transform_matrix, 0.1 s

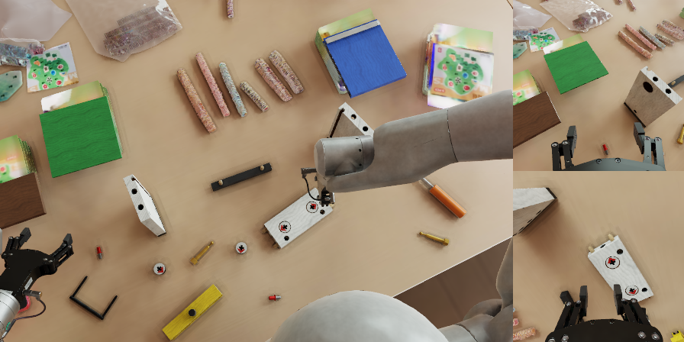R 336 -145 123, 7 -1 -100, -97 24 -7, 32. L 376 370 247, 70 -39 -60, -45 -89 6, 71. Camera 130 64 1126, 27 -9 -96, -32 -95 0
right matrix: -0.239 -0.969 0.066 0.336 -0.971 0.239 -0.007 -0.145 -0.009 -0.066 -0.998 0.123; gripper: 0.032
left matrix: 0.560 -0.451 0.695 0.376 -0.229 -0.890 -0.393 0.370 0.797 0.061 -0.602 0.247; gripper: 0.071

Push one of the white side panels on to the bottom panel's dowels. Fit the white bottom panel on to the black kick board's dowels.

right matrix: -0.458 -0.874 0.162 0.356 -0.875 0.476 0.091 -0.165 -0.156 -0.100 -0.983 0.179; gripper: 0.033
left matrix: 0.592 -0.521 0.614 0.381 -0.290 -0.849 -0.441 0.319 0.752 0.083 -0.654 0.275
